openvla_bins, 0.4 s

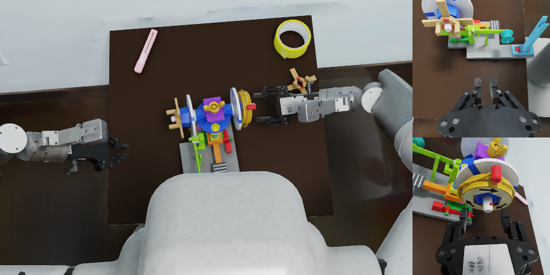R 131 -71 1205, -95 7 31, -14 -97 -22, 50. L -187 31 1137, 78 6 62, 15 95 -28, 13. Camera 1291, 0 -28 -96

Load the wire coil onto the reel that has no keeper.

127 124 128 128 126 129 182 128 128 128 128 128 128 48
